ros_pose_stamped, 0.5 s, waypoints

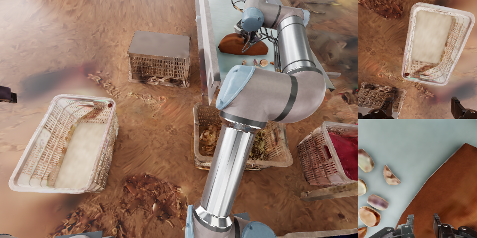R 845 -517 573, 18 -34 -93, 88 47 0, 32. L 373 348 762, 49 0 -87, -3 100 -2, 88. Camera 92 -35 1102, 50 -11 -86, -11 -99 6
right_pose: {position: {x: 0.8450, y: -0.5166, z: 0.5731}, orientation: {x: 0.505, y: 0.841, z: -0.100, w: 0.166}}
right_gripper: {position: 0.0323}
left_pose: {position: {x: 0.3725, y: 0.3479, z: 0.7623}, orientation: {x: -0.015, y: 0.968, z: -0.004, w: 0.251}}
left_gripper: {position: 0.0876}

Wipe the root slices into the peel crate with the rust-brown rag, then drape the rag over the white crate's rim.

right_pose: {position: {x: 0.8467, y: -0.5187, z: 0.5654}, orientation: {x: 0.505, y: 0.842, z: -0.100, w: 0.164}}
right_gripper: {position: 0.0320}
